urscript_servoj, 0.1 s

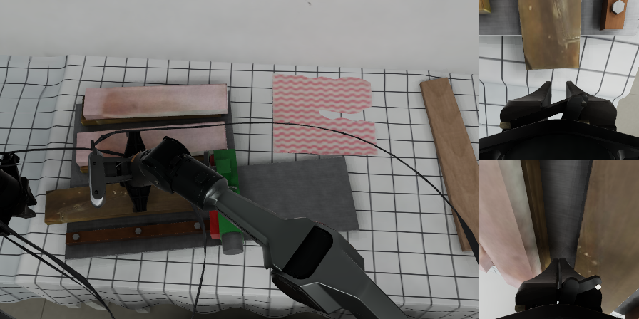R joints 58 150 -141 4 48 -52, 334 259 52, 25 53 -81, -91 -16 -38, 0. L joints 26 98 -55 -8 53 -66, 250 423 58, 0 -10 -100, -99 -17 2, 17. Camera -12 -8 876, 43 6 -90, 8 -100 -2
servoj([1.0143, 2.6260, -2.4560, 0.0644, 0.8384, -0.9049]) # right
rq_move(255) # right
servoj([0.4543, 1.7118, -0.9555, -0.1384, 0.9314, -1.1600]) # left
rq_move(212) # left

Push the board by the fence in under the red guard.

servoj([1.0217, 2.6361, -2.4298, 0.0580, 0.8034, -0.8940]) # right
servoj([0.4292, 1.7216, -0.9112, -0.1412, 0.8601, -1.1752]) # left
rq_move(213) # left
